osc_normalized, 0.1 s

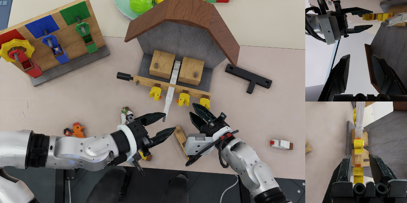R 299 -142 103, 70 61 -38, 53 -8 84, 28. L 248 -70 193, 48 -81 -35, 76 58 -30, 36. Camera 141 -49 820, 24 2 -97, 7 -100 0

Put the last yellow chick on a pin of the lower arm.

[0.000, 0.000, 0.000, 0.000, 0.000, 0.000, 0.31, -0.030, 0.012, -0.027, 0.070, -0.018, -0.095, 0.08]
